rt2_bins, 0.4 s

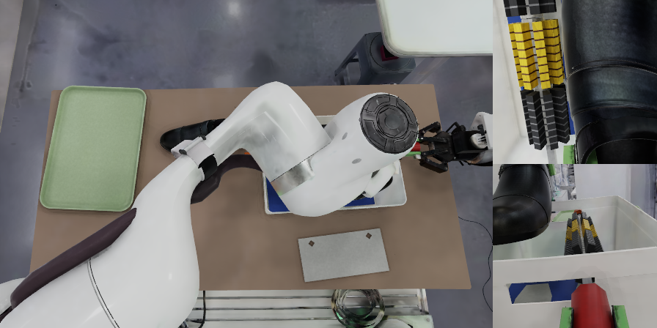R 521 -424 102, 0 100 0, 100 0 0, 29. L 460 -153 209, 12 2 -99, -99 -5 -12, 4. Camera 305 3 847, 23 -1 -97, -2 -100 0

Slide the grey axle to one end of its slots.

0 128 128 128 128 128 128 255 127 127 82 128 128 128 255
